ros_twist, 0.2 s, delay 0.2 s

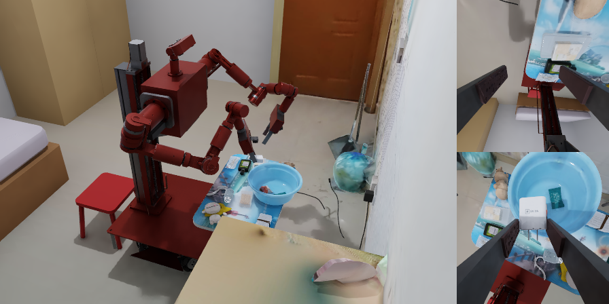R 367 19 195, 30 21 -93, 41 -91 -8, 40. L 349 288 140, -41 -9 -91, 24 -97 -1, 80. Camera 784 -1473 1279, -28 78 -56, 94 34 0

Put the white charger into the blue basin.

right_twist: {linear: {x: 0.128, y: -0.005, z: -0.237}, angular: {x: -0.06, y: 0.04, z: 0.41}}
right_gripper: {position: 0.017}
left_twist: {linear: {x: 0.000, y: 0.000, z: 0.000}, angular: {x: 0.00, y: 0.00, z: 0.00}}
left_gripper: {position: 0.078}
